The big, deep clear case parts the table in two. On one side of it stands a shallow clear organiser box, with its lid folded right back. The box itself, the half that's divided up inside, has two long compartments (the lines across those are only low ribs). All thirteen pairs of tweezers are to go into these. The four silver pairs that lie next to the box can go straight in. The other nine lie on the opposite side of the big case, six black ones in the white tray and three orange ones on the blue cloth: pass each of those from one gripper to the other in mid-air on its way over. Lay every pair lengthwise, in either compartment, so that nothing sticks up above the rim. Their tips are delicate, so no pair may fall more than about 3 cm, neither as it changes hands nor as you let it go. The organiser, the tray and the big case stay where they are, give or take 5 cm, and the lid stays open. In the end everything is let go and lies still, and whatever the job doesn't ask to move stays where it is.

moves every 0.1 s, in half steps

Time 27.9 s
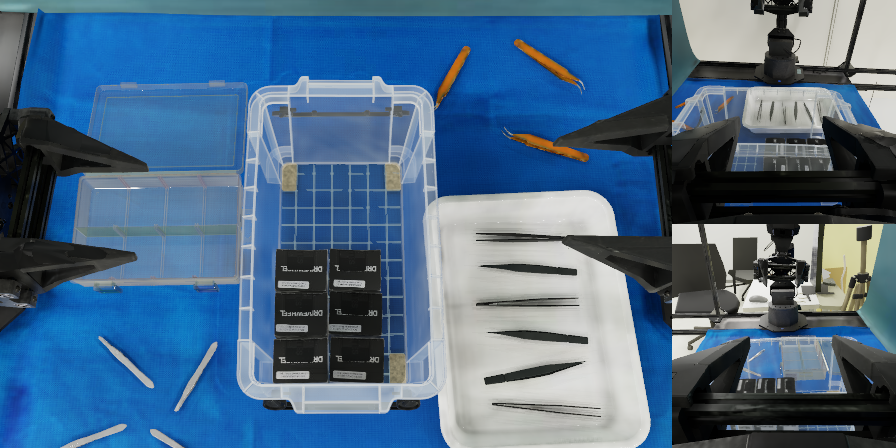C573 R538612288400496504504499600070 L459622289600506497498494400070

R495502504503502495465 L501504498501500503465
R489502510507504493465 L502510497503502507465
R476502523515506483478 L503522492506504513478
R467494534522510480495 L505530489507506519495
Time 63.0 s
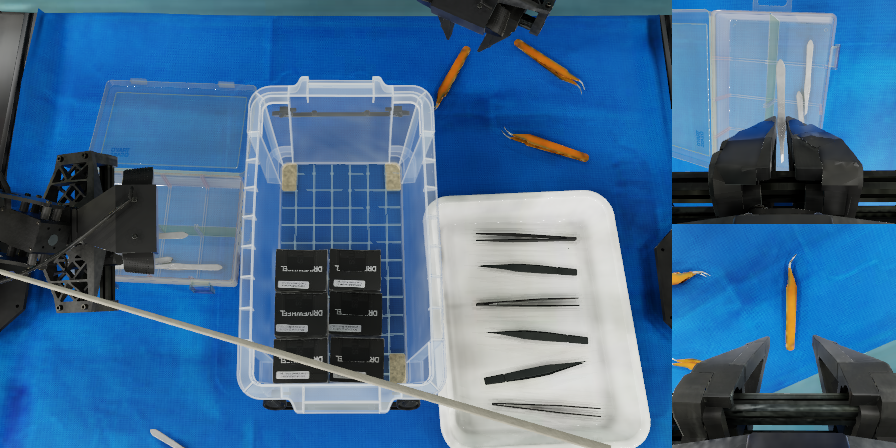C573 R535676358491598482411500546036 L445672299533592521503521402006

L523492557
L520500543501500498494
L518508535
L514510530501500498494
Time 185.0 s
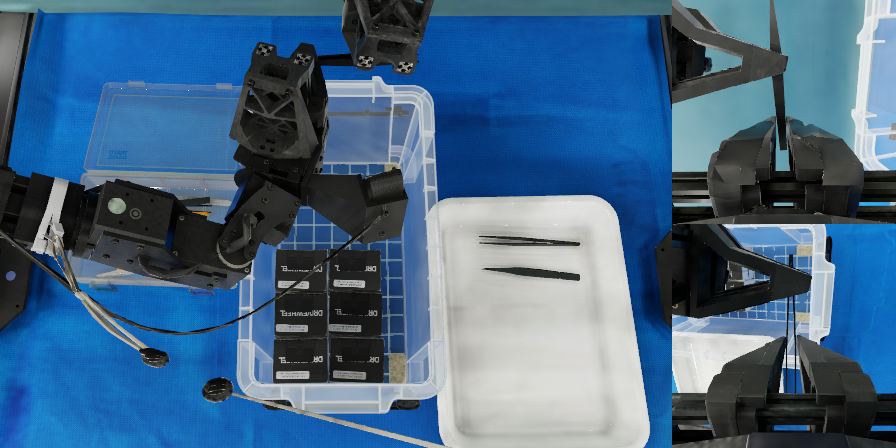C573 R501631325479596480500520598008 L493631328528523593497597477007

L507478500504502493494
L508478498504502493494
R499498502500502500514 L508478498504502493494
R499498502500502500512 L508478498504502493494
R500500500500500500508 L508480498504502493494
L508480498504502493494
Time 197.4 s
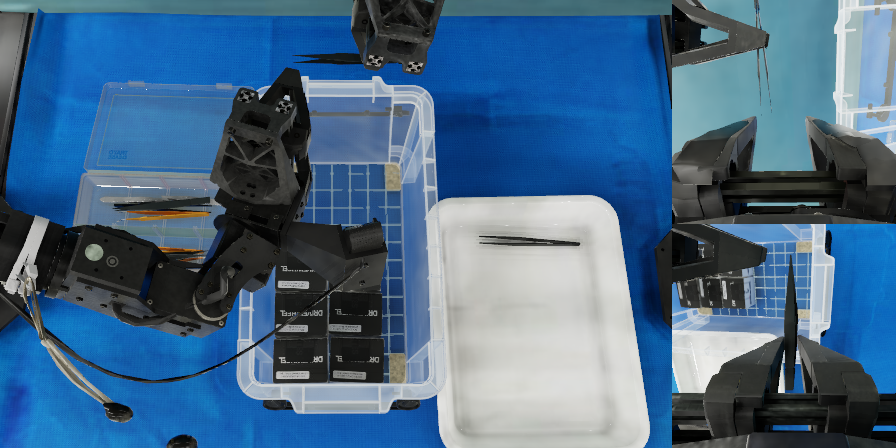C573 R503630325478596481501520598009 L490632319530522593495597478041

R486502500 L514472516502498489500
R490502501 L508472514501496491500
R494502501 L504472512501496491500
R496502500 L503474511503496492500
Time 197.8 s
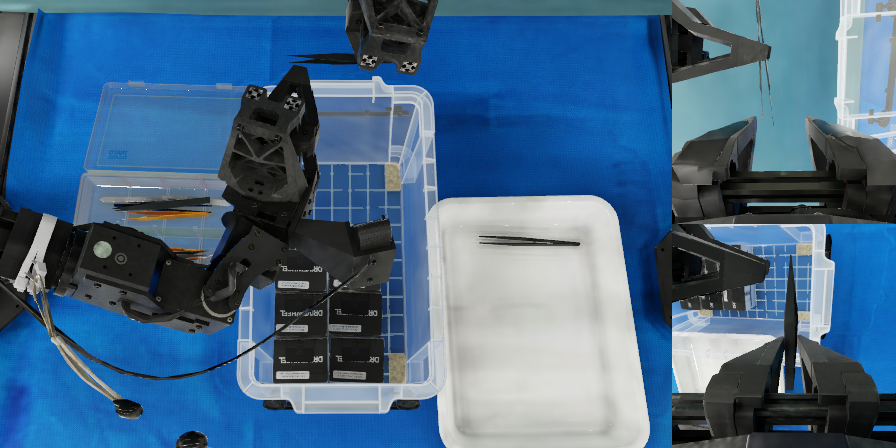C573 R502630325478596481501520598009 L491632320530522593495597478041

R494504501 L500472512502496489500
R494502501 L500472512502496489500
R494502501 L500472512502496489500
R496504502 L499472513501496491500
R494504501 L500474512502498489500
R494504501 L500472512502498489500
R494504501 L500472512502496489500
R494504501 L500474512502496489500
R494504501 L500474512502496489500
R496502500 L500472512502496489500
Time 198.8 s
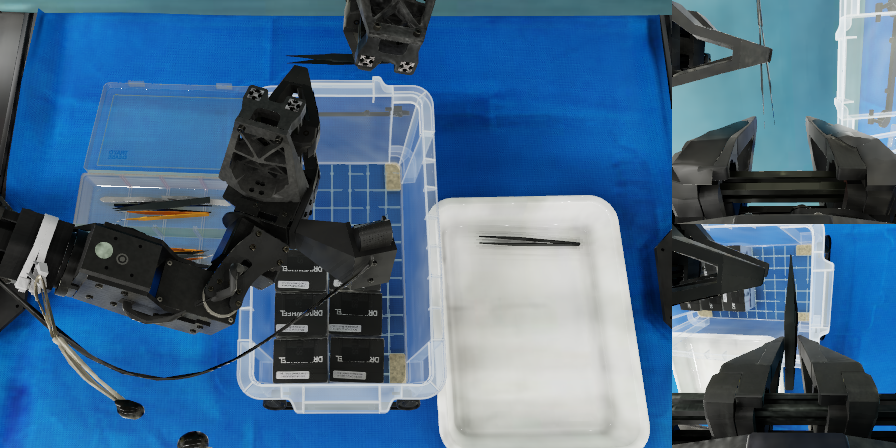C573 R501631325478596481501520598009 L491632320530522593495597478041

L500474512501496491500
L499474513501496491500
L500474512501496491500
L499472513502496489500
L502470523502496489500
L505466534502496489500
L506464539502496489500
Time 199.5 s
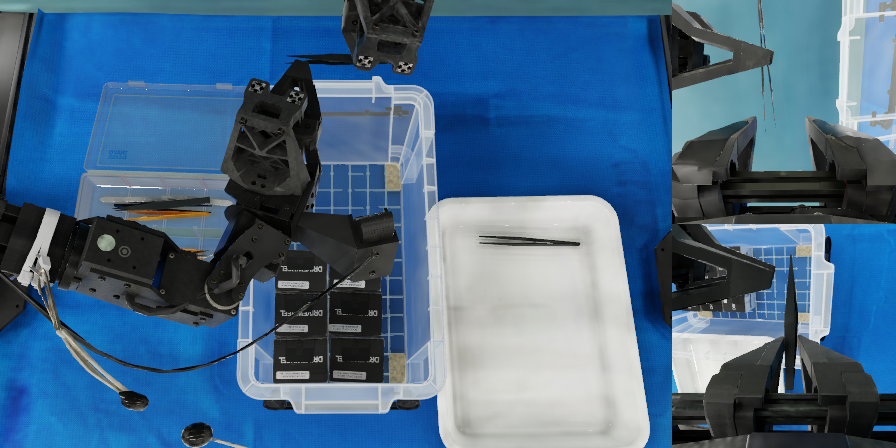C573 R501631325478596481501520598009 L492632322530523593495597478041

L507464538504498490500
L506466532502498489500
L505466529502498489500
L503466525502498489500
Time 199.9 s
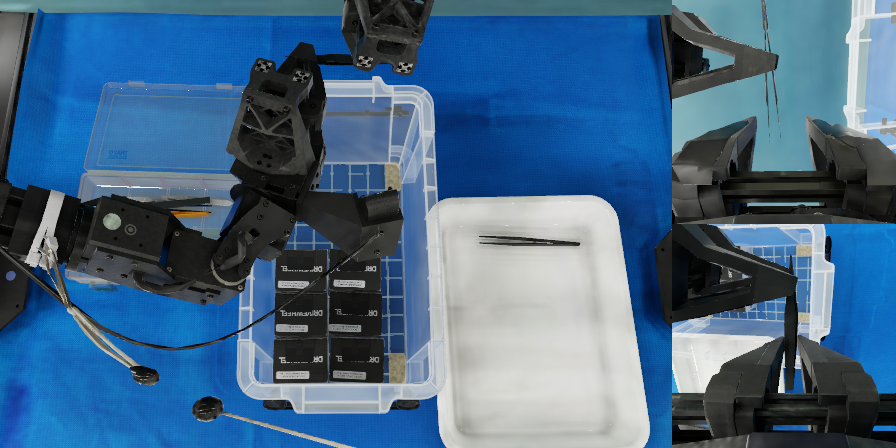C573 R501631325478596481501520598009 L493632326530523593495597478041

L504466524504498490489
L503464525502496489489
L502466527502496489493
L502468523502496489468
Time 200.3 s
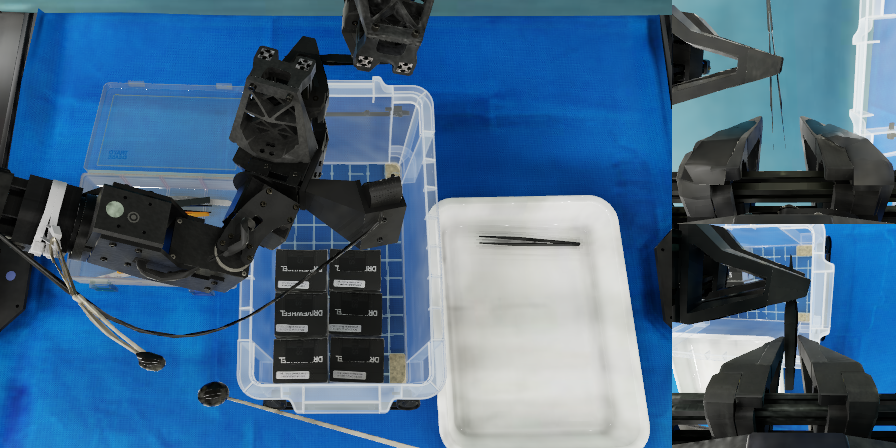C573 R501631325478596481501520598009 L493631328530523593495597478024

L501468517504498490469
L502468513504498490483
L501472510503498492493
L500472512503498492493
L500470512504498490493
L500472512501498491493
L501472510503498492493
L500470512504498490493
L500472512503498492493
L500472512501498491493
L500472512501498491493
L500470512502498489493
L500472512501498491493
L501472510503498492493
L500470512503498492493
L500472512502498489493
L501472510502498489493
L500470512503498492493
L500472512503498492493
R500498500500498500514 L500472512501498491493
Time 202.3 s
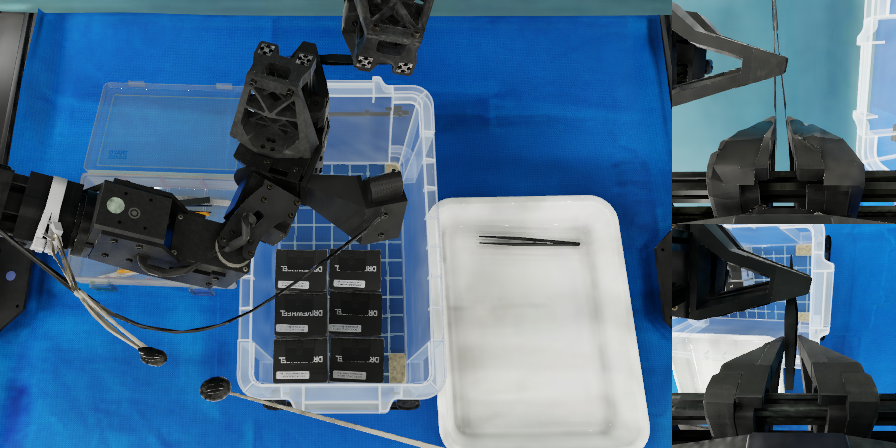C573 R501631325479596481501520598010 L493631328530522593495597478008

R500498500500500500512 L500470512502498489493
R500498500500500500508 L499470509502498489493
L497470512504496490493
L498470511504496490493
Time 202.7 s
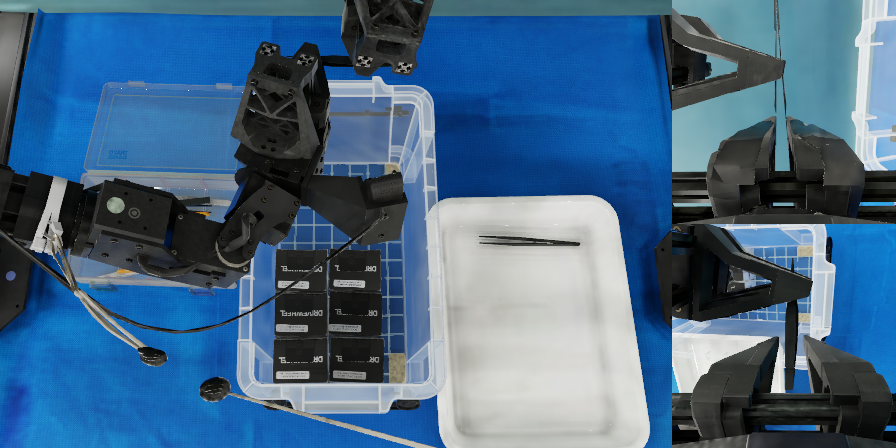C573 R501631325478596480501520598020 L493631328530523593495597478008

L498470511504496490493
R512494500 L484470511504496490493
R521488501 L468472510502498489493
R540484497 L439474507495498490493
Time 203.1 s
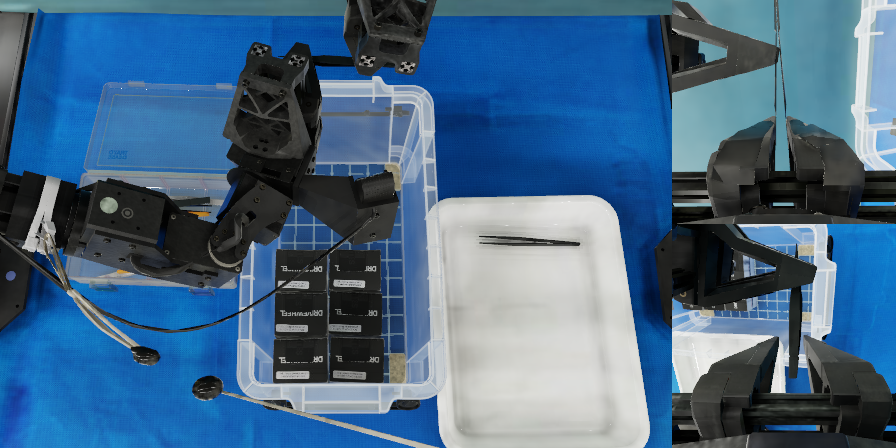C573 R501630325478596480501520598020 L491631329530523593495597478008

R557484491 L422472501487498490493
R560486495 L427474497487498490493
R565506491503502499500 L434482489478498491493
R569528484506502499500 L434492485469500493493
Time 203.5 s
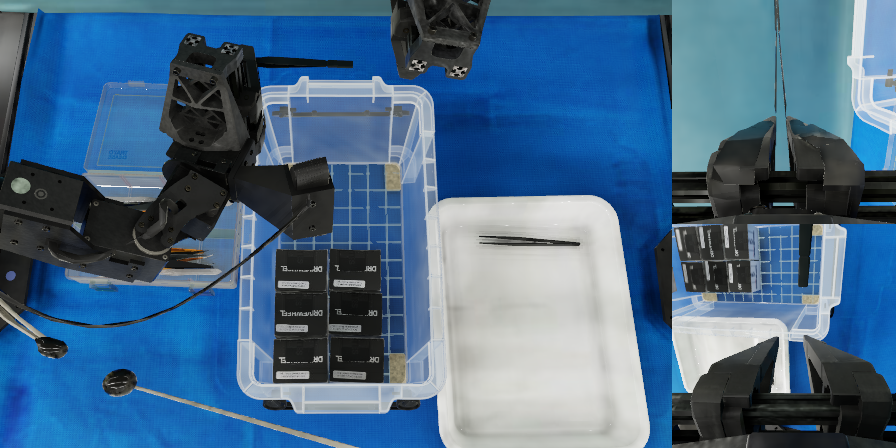C573 R510628323478596481500520598020 L479631328529531591496595469008

R559528485 L448490489472500492493
R558534482507500497500 L449494487472498492493
R564546476507500497500 L443500486468498494493
R554540482 L454498488473498495493
